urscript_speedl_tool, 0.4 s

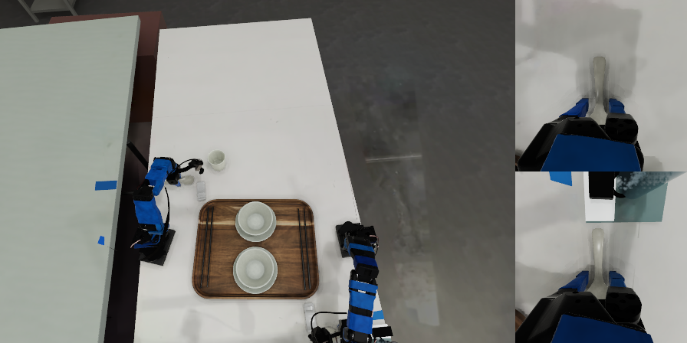R 223 895 -68, -1 100 -1, 8 -1 -100, 25. L -315 896 431, 0 100 1, -8 -1 100, 25. Camera 912, -2 89 46, 100 2 0

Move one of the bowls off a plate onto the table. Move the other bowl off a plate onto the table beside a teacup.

speedl(in_tool([0.003, 0.000, -0.001, -0.01, 0.00, 0.00]), a=5) # right
rq_move(200) # right
speedl(in_tool([0.002, -0.002, 0.003, 0.01, 0.00, 0.00]), a=5) # left
rq_move(201) # left
